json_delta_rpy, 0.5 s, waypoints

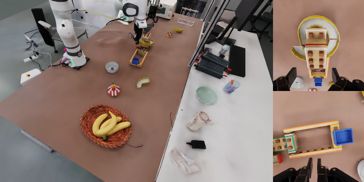R 460 -214 202, 0 -1 -100, -4 -100 1, 14. L 457 70 232, 5 -50 -87, 99 11 0, 75. Camera 851 -1151 851, -20 55 -81, 90 43 7

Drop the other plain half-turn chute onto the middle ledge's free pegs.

{"right": {"rotation": {"roll": -0.1, "pitch": 0.1, "yaw": 0.0}}, "left": {"position": {"x": 53.5, "y": 31.1, "z": -10.0}, "rotation": {"roll": 10.0, "pitch": -14.1, "yaw": -28.4}, "grip": 0.84}}
